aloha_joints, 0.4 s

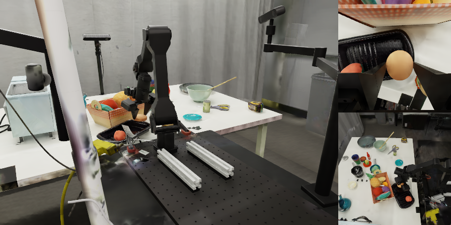R joints -12 102 58 -33 -7 -29, 341 -53 80, 24 8 -97, 30 -95 0, 56. Camera -684 375 477, 82 -47 -33, -50 -87 -1
[-0.215, 1.786, 1.008, -0.571, -0.122, -0.511, 0.65]

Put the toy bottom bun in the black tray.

[-0.108, 1.908, 0.904, -0.337, -0.101, -0.405, 0.51]
